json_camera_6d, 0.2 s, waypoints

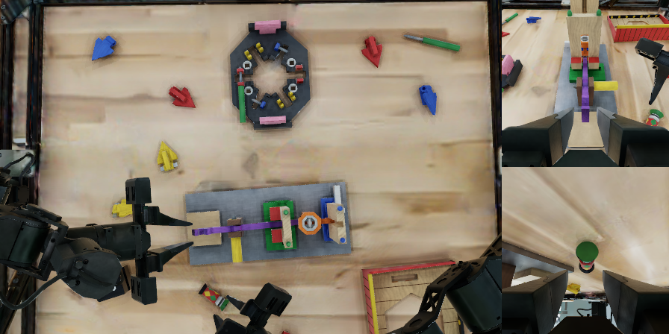R -44 249 816, -55 -37 75, -56 83 -1, 36. L -104 108 750, 84 -3 55, 7 100 -5, 26. Camera 870, -3 -5 -100
{"right": {"position": [-0.044, 0.249, 0.816], "rotation": [0.620, 0.428, 0.658, -0.564, 0.826, -0.006], "gripper": 0.036}, "left": {"position": [-0.104, 0.108, 0.750], "rotation": [0.544, -0.076, -0.835, 0.069, 0.997, -0.046], "gripper": 0.026}}

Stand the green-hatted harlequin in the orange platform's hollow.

{"right": {"position": [-0.046, 0.249, 0.821], "rotation": [0.612, 0.431, 0.663, -0.571, 0.821, -0.008], "gripper": 0.037}, "left": {"position": [-0.104, 0.108, 0.750], "rotation": [0.545, -0.076, -0.835, 0.069, 0.997, -0.046], "gripper": 0.027}}
